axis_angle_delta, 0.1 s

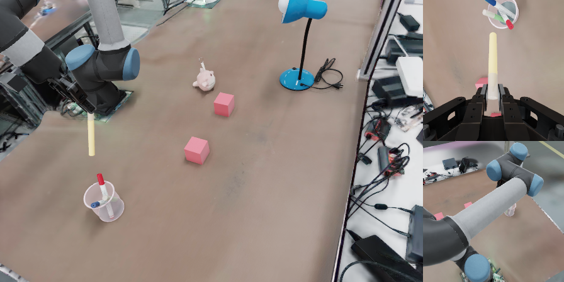R 342 -286 330, 32 13 -94, -93 23 -29, 14. Camera 882 -603 762, -34 56 -76, 90 42 -11

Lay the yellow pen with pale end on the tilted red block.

position: 6.3 7.7 3.5; rotation: -0.93 0.36 0.07 19.7; gripper: 0.0
